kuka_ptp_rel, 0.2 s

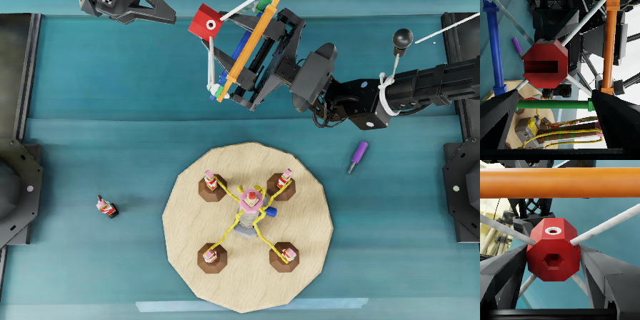R joints -18 20 32 7 -72 -26, 191 39 242, 41 85 33, 79 -51 35, 42. L joints 56 -7 34 -88 63 50, 205 108 265, -19 -95 -24, -48 -12 87, 60. Camera -160 12 775, 28 -1 -96, 0 -100 1

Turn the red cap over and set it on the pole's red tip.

R: PTP_REL {A1 0.03, A2 0.07, A3 -0.02, A4 0.02, A5 -0.08, A6 -0.01}
R: GRIP(31.8)
L: GRIP(60.9)
